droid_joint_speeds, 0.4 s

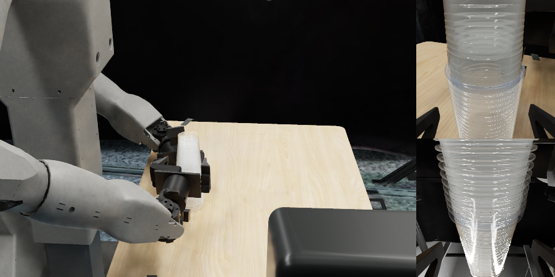R joints -7 -54 59 94 136 -41 -43, 329 -84 136, 11 99 11, -99 11 -1, 89. L joints -23 17 -22 -94 3 -21 40, 324 -32 57, 40 -91 -7, -92 -40 -1, 89. Camera 448 -1200 760, -5 89 -45, 100 6 0

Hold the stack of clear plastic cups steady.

[-0.12, 0.01, 0.15, 0.01, 0.01, 0.00, 0.10, 0.01, 0.05, -0.05, -0.03, 0.05, -0.03, 0.00, -0.01, 0.01]
